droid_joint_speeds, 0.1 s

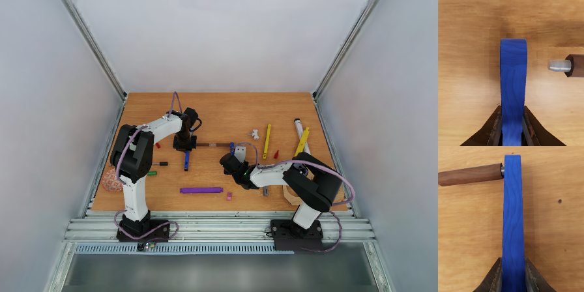R joints 53 100 40 8 30 46, 296 -61 29, 71 11 -70, -1 -99 -17, 14. L joints -23 118 84 -56 0 -23, 351 156 34, 0 0 -100, -1 -100 0, 14. Camera -107 4 858, 51 0 -86, 0 -100 0

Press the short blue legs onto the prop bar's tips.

[0.01, 0.00, 0.03, -0.05, 0.01, 0.01, 1.00, 0.00, 0.00, 0.00, 0.00, 0.00, 0.00, 1.00]
